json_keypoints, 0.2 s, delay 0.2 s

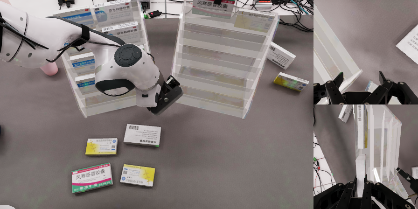R 640 -181 354, 9 3 -100, -95 30 -8, 18. L 446 -10 54, 20 -29 -94, -54 77 -35, 89. Camera -23 2 799, 52 3 -86, 0 -100 -4
{"right": {"points": [629.6, -184.3, 473.4, 658.3, -186.8, 355.3, 622.0, -175.3, 352.4]}, "left": {"points": [422.6, 24.5, 166.3, 417.3, 31.6, 34.9, 475.5, -51.8, 72.9]}}

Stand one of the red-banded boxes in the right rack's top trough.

{"right": {"points": [626.7, -184.0, 460.6, 653.1, -183.5, 342.0, 616.4, -171.8, 340.1]}, "left": {"points": [423.1, 23.8, 157.6, 417.0, 32.0, 26.4, 475.3, -51.7, 63.2]}}
